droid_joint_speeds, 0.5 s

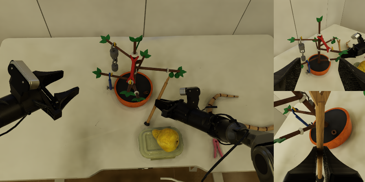R joints 12 109 -44 -57 -46 65, 390 -94 102, 56 73 -40, 45 -67 -59, 9. L joints 1 67 -50 -79 47 91, 327 163 319, 66 -69 -31, -72 -69 1, 60. Camera -2 0 855, 50 -2 -86, 1 -100 3

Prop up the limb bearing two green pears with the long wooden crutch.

[0.00, 0.16, -0.13, -0.12, -0.05, 0.34, 1.00, 0.00, 0.00, 0.00, 0.00, 0.00, 0.00, 0.40]
